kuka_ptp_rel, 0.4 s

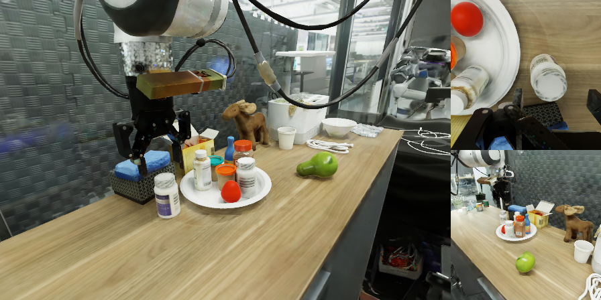R joints 20 31 -2 -85 0 116 17, 667 223 107, 1 0 -100, -1 100 0, 68. Camera 299 432 298, 64 -68 -37, -73 -68 -3

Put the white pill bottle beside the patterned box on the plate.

PTP_REL {A1 0.08, A2 0.78, A3 -0.11, A4 -0.40, A5 0.09, A6 1.21, A7 -0.05}
GRIP(67.9)
